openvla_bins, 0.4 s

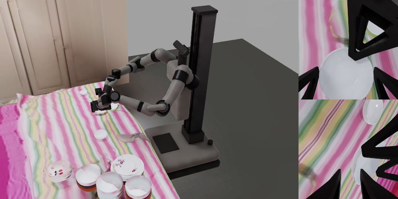R -308 40 1975, -26 96 -11, -27 -18 -95, 27. L -316 55 1931, -18 25 95, 96 -16 22, 77. Base. Camera 1258, 0 -83 -56

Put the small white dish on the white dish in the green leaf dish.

128 132 125 126 125 127 0 129 129 129 128 129 128 191 128 128 128
